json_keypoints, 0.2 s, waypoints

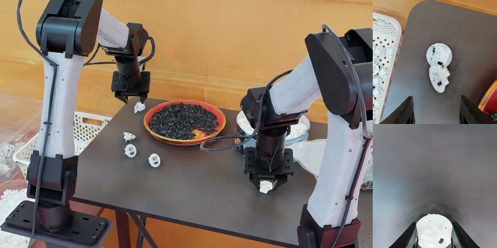R 245 -125 20, 28 2 -96, 18 -98 4, 32. L 477 288 55, 44 12 -89, 26 -97 0, 43. Camera -563 -185 648, 82 25 -51, 29 -96 0
{"right": {"points": [211.4, -127.2, 135.4, 240.6, -99.6, 19.4, 250.0, -150.5, 21.2]}, "left": {"points": [424.2, 274.2, 162.3, 485.0, 258.0, 55.4, 468.6, 318.5, 55.3]}}

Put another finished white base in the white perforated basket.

{"right": {"points": [211.6, -127.2, 135.7, 239.5, -92.7, 19.5, 251.4, -157.2, 21.8]}, "left": {"points": [429.4, 275.7, 151.8, 488.7, 257.7, 44.4, 473.8, 318.7, 44.3]}}
